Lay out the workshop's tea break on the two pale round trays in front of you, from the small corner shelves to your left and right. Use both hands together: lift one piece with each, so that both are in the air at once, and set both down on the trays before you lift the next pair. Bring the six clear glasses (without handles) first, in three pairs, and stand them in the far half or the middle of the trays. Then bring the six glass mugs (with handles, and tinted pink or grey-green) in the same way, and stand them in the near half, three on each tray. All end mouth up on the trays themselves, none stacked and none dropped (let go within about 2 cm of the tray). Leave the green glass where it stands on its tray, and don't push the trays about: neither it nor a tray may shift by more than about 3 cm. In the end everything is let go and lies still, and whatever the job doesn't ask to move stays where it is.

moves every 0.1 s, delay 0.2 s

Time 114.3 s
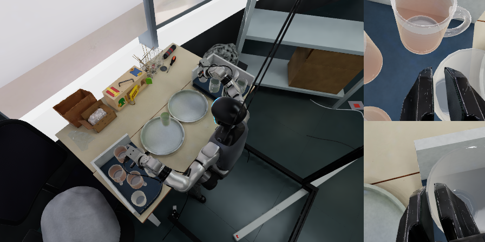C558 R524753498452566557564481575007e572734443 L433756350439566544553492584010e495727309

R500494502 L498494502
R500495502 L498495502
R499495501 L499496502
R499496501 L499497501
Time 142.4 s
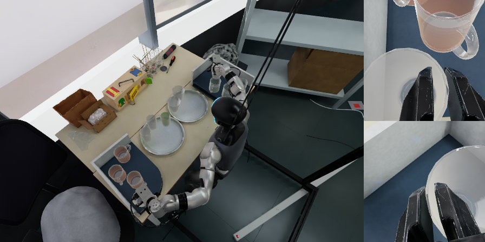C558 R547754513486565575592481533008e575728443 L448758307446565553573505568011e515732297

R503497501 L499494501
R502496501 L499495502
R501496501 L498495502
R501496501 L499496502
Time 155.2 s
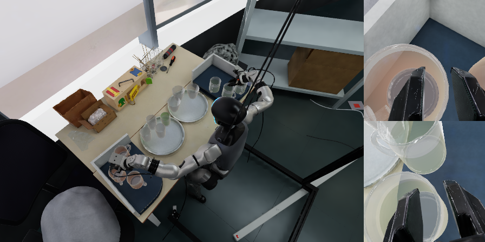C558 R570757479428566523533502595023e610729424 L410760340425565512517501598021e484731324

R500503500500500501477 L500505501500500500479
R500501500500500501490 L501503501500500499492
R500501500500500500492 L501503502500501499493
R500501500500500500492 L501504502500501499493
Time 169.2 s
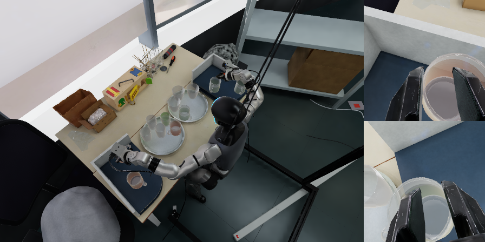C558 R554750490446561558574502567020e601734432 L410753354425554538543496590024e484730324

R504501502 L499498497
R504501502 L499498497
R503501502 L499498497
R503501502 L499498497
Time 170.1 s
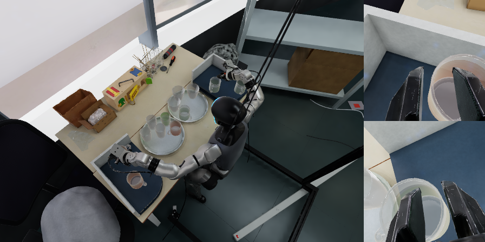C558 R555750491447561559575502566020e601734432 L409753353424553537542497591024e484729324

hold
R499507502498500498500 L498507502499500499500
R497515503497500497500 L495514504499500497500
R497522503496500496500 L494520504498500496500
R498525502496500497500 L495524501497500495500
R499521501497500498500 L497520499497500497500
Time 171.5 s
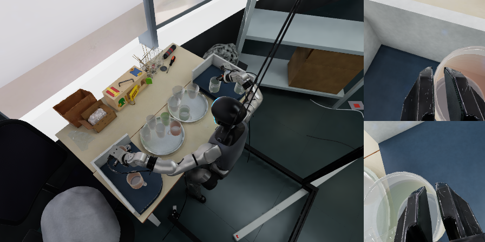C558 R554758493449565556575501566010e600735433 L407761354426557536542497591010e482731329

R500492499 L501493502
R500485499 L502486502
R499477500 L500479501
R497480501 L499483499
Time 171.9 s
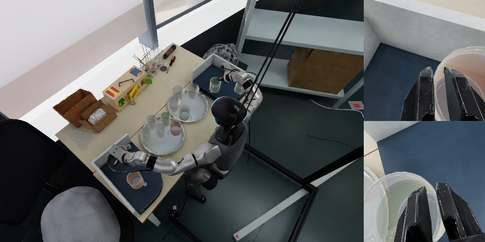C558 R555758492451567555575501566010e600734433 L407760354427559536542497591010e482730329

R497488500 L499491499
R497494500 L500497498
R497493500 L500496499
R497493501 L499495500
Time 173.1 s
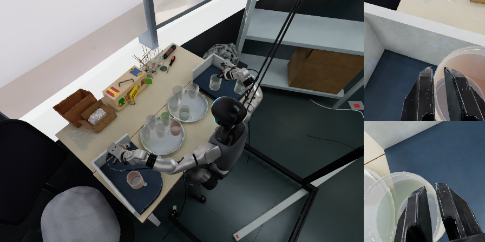C558 R555752493450566556575501566010e599731434 L407755354427558535542498591010e482728329

hold
R494501493500498500491 L508501508500502499491
R488503487501496501491 L517502516500503497491
R481505479500493501491 L528503524501505497491
R478505476500491500491 L533501527502506497491
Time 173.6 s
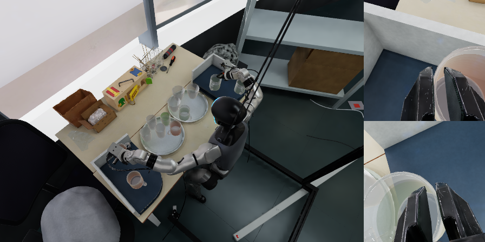C558 R553752491449565556574501567010e599732433 L409756355428559536543498590010e483729327

R478504476500491500491 L534498527503506498491
R477504474500490500491 L535494527503508500491
R477505472500490500491 L536495523502509501491
R476505471500489500491 L538495522502510501491
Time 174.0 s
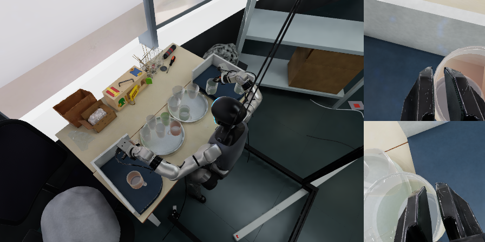C558 R545754483443564551567501574010e599736433 L421759363433562541549496587010e485732322

R483505480500492500491 L525493517503507501491
R483504480500492499491 L525493515503508502491
R481505477500492499491 L528494513502510504491
R477506471500490500491 L537497516501513504491
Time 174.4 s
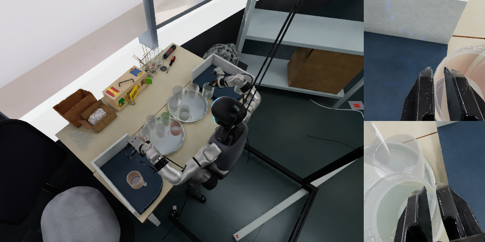C558 R539754476438564546559499581010e598738433 L432759369437561548558495582010e488734317

R485507479499493500491 L523492513503509504491e505511495
R484506479500494500491 L523491514503509504491e504513498
R481506475501493500491 L527496512501511503491
R476506470501491501491 L532499511500513504491
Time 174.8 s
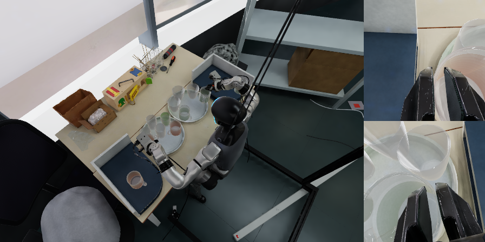C558 R533755469434563541552499585010e597740433 L442759374443560556568496574010e491735314

R479507471500493500491 L535499514501513503491
R481507473499495500491 L536499516502513503491
R483509472497496500491 L538500516502513502491
R486511474496498499491 L538503515501512501491
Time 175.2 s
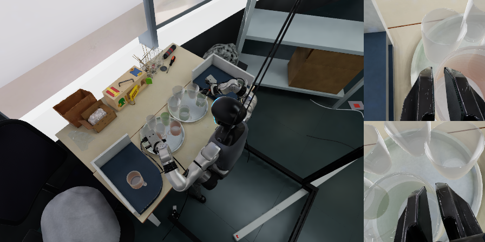C558 R525756459430562537544497590010e594742434 L456759379451557566580499560010e493739312

R488512476495499498491 L538505514501511500491
R491511481495500498491 L529506511501508499491
R495516486495500498491 L522514508500505497491
R497521491497500499491 L516519505499502496491
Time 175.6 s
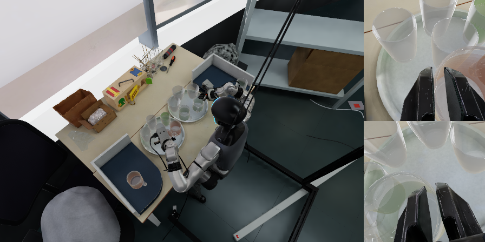C558 R521759452431564534544499590010e591744435 L469760384461556573588499548010e494741312

R498517495 L511516503499501497492
R499514499e502505496 L503516500
R499513499e502504497 L499518499
R499514498 L498519499
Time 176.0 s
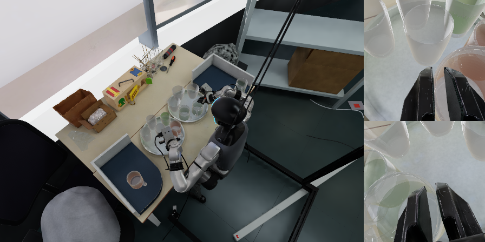C558 R520764450432565533544501590010e591747434 L473764386464557574589497545010e495744313

R498512498 L498516499
R498510498 L499513499
R498507498 L499510498
R498506498 L499509498
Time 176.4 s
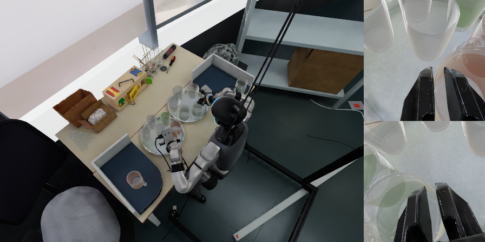C558 R521768451432565533544501590010e592748433 L473769386464557574589497546010e497747313

R499507497 L499509499
R499509497 L500511499
R499509498 L499512499
R498506497 L499509499
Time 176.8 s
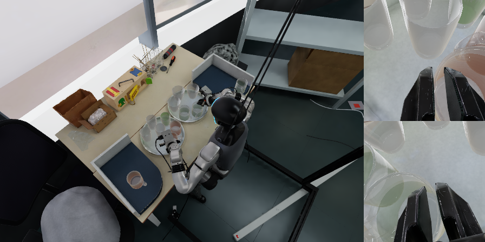C558 R521770451432565533545500590010e592749432 L473772386464557574589498546010e498749312

R499504498 L499505499
R499502497 L500504499
R499502497 L500503499
R499502497 L500503499
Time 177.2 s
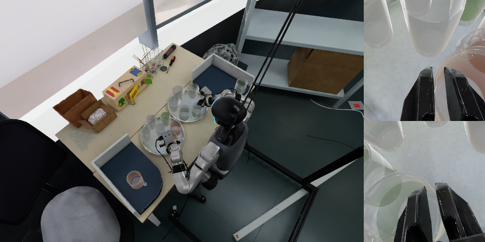C558 R521771451432565533544500590010e592750431 L472773386464557574589498546010e499750312

R499502497 L500503499
R499502497 L500503498
R499501498 L500502499
hold
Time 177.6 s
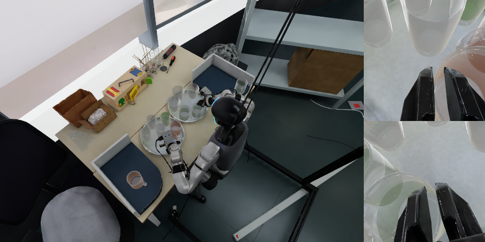C558 R520771450432565533544501590010e592750431 L472774386464557573589497546010e499750312

hold
hold
hold
R500500500500500500514 L500500500500500500514
R500500500500500500512 L500500500500500500512
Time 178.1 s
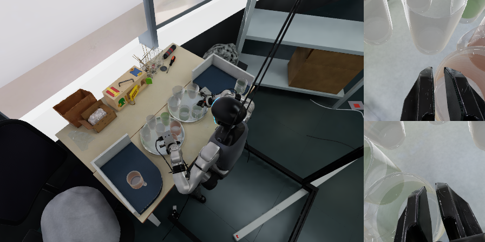C558 R520771450432565532544501590010e592750431 L472774385464558573589497546010e499750312

R500500501500500499508 L500500500500500500509
hold
R501502500 L501502499
R502503500
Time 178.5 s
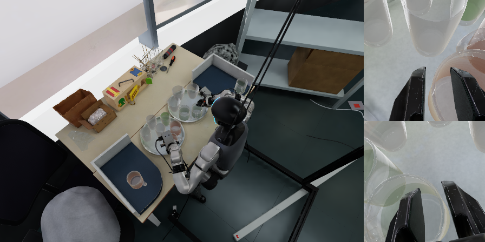C558 R520770450431564533543501590020e592750431 L472773386463557574589497546021e499750312

R502493500 L500493499
R501483500 L500485499
R501475501 L501476499
R502474501500500501500 L501473499
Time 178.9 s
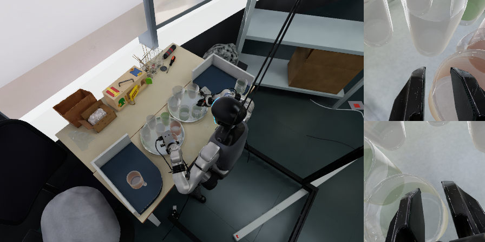C558 R520770450432566533544500590020e592749432 L472772386463557573589497546021e498749312

R512478509502501503500 L494474491500499500500
R520482516505502504500 L487478483501497501500
R528484522506504504500 L479482475501494501500
R530482525507506503500 L476483473501493502500
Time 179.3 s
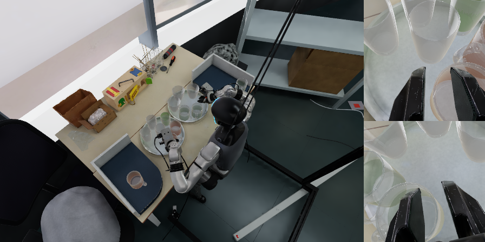C558 R524763452432565534545501590020e594744433 L470763383462557573588498547021e497744311

R533482525507508502500 L474484471500492503500
R534483524506509502500 L474485469499491502500
R536484523504510502500 L474487468499491501500
R536485523503510501500 L475488467500491501500
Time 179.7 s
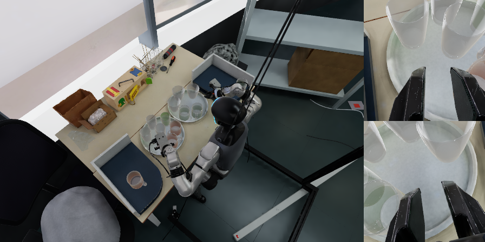C558 R534759459433562541551497586020e601744428 L464760374457557570585499553021e499742307

R525489517502507501500 L482491477500493501500
R527490516502508501500 L483492476500492501500
R532491516501510500500 L482493473499492500500
R539490520500513500500 L477492466499490500500
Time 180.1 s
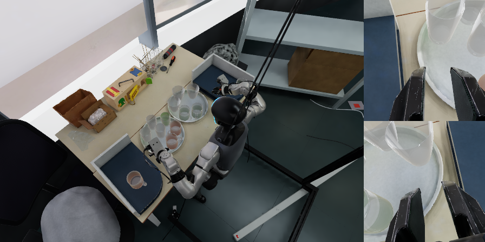C558 R546755464437560549558496581020e607743424 L457756364451557565579499561021e502741305

R527492515500509500500e511490491 L483493476500493500500
R529493514500509500500e512489489 L483492476500492500500
R532491515501510501500 L483493472500491500500
R538487519501513502500 L479493465499489500500e506488493
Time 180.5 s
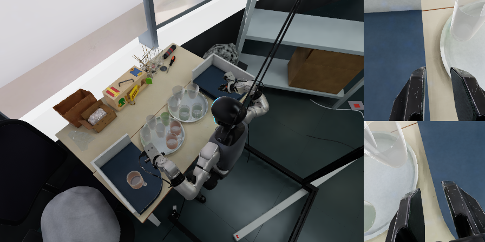C558 R556754469443562554567496574020e610742421 L452755356446558561574499567021e504740304

R528491514501510501500 L485493475500493500500e505489494
R530494513500510500500 L484491477501493501500
R534494514500511500500e509489490 L482491474501492501500
R542493517499514500500e510487488 L479492466500489501500
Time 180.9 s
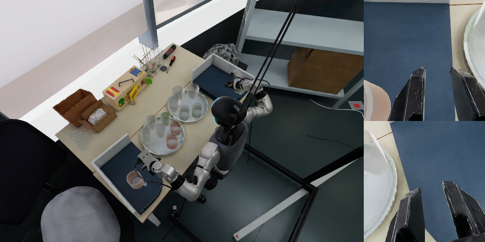C558 R566750473449561561575497566020e613739418 L447754346441560554567498574021e505737302

R529492513501510501500 L485493475500492501500
R527491513502509502500 L486494475501493501500
R534495513501511502500 L484495472500492501500
R542496515500514501500 L481496466500490501500
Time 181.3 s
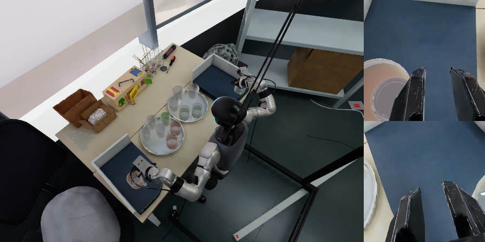C558 R577749477456561566582498557020e615736415 L442752337436560548559497581021e506734301

R531496512500510501500 L486496476500493501500
R528498510500509500500 L488497479500494501500
R525499509501508500500 L490498481500494501500
R526499508501508500500 L490499481500494501500
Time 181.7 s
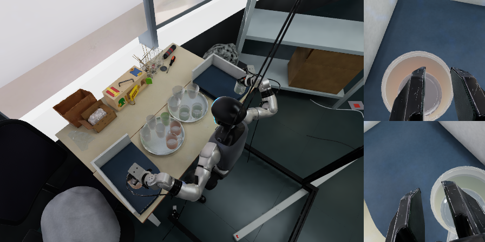C558 R588749481463562570589500546020e616735413 L437752328432560543551497586021e506733301

R523500507501508500500 L492499484500495501500
R519499506500507500500 L493499487499497500500
R516500505500505500500 L495500490499497500500
R514500504500504500500 L496500491
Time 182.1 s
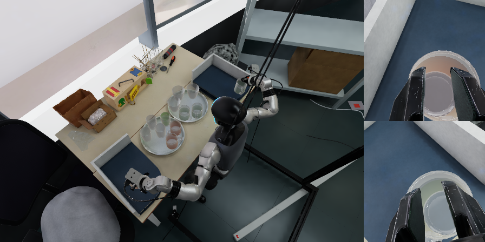C558 R595749483468561573592501539020e617734412 L434752322429559539546496589021e506732301

R513499504501504500500 L496501492
R512500503500504499500 L496501491500498500500
R512501503500504499500 L496500492
R512501502500504499500 L497500493499498500500
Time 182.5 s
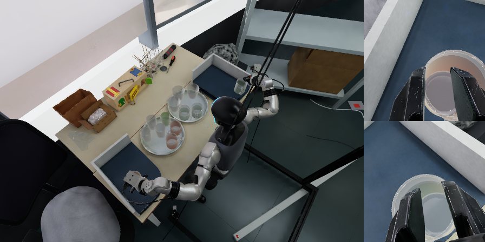C558 R598749485471561574594502535020e617734412 L433753319428559537543496590021e506732301

R508500502 L497500495
R506500501 L498499498
R505501500 L499499499
R505500500 L499498500
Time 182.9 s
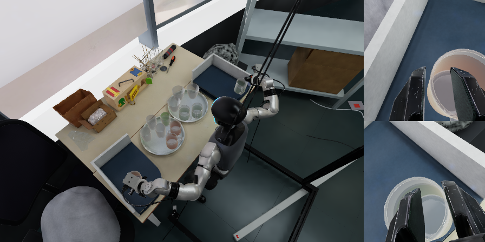C558 R600749485473561575595503532020e617734412 L432753317428560536542496591021e505731301

R504500500 L499498500
R504500500
R503500500
R502500500
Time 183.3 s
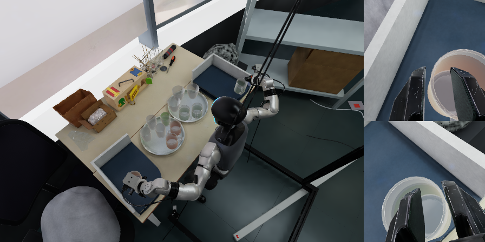C558 R601750485473561575595502532020e617734412 L432753317428560536542496591021e505731301

hold
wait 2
R500507503498500500500 L497507502500500498500
R500515506497500499500 L494514504499500497500
R499521506495499498500 L494522504498500495500
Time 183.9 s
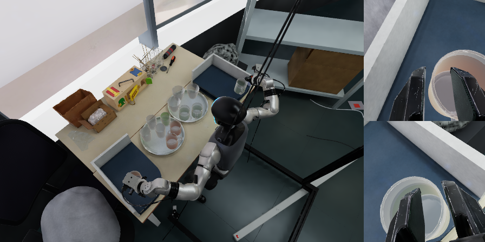C558 R601750486474561575595502531020e617734412 L432753317428560535542497591021e505731301

R497522505495499498500 L496525503498500495500
R498518503497499499500 L498520502499500497500
R498514502 L499515501
R498507501500499499480 L500508501500500499480
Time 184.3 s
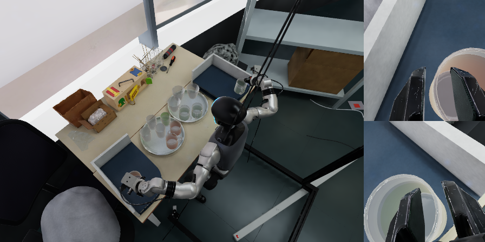C558 R601757487475565571595502531020e616734414 L430760318431564534542497591021e503731303

R499504500500500500480 L500504501500500499480
R499502499500500500491 L501502501501500499492
R499502499499500500491 L501502501501500499492
R499502499499500499491 L501502501501500500492
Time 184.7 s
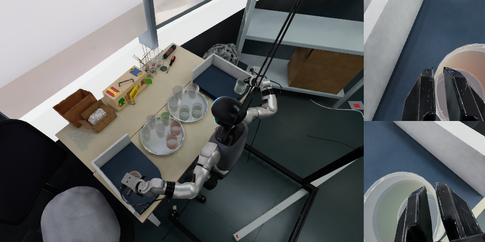C558 R601758488474565572595502532009e616735414 L430761318431564534542498591009e503732303

R499497499 L501497501
R499491499 L501491501
R499484499 L501484501
R497477501 L499477502
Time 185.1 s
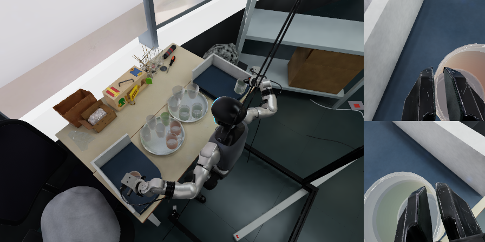C558 R601758487476566571595501531009e616734414 L430761318431565533541497591009e503731303

R496481503502499502491 L498481503
R497489502 L499490502
R497494501 L499495501
R496495501 L499495502
